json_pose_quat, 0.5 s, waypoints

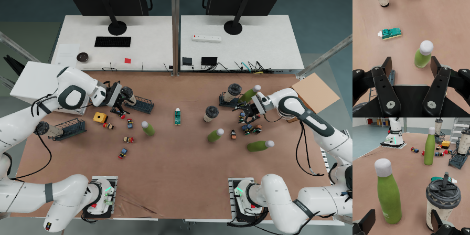R 483 -416 240, -28 83 -48, 95 32 -2, 88. L 493 260 375, -16 -60 -78, -96 27 -2, 68. Camera 181 -8 1168, 30 -1 -95, 0 -100 1
{"right": {"position": [0.483, -0.416, 0.240], "rotation": [0.416, -0.507, -0.697, -0.292], "gripper": 0.088}, "left": {"position": [0.493, 0.260, 0.375], "rotation": [0.257, 0.568, -0.754, 0.204], "gripper": 0.068}}

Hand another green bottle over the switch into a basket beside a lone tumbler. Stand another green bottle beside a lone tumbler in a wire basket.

{"right": {"position": [0.411, -0.349, 0.131], "rotation": [0.497, -0.376, -0.741, -0.252]}, "left": {"position": [0.431, 0.203, 0.311], "rotation": [0.076, 0.407, -0.910, 0.033]}}
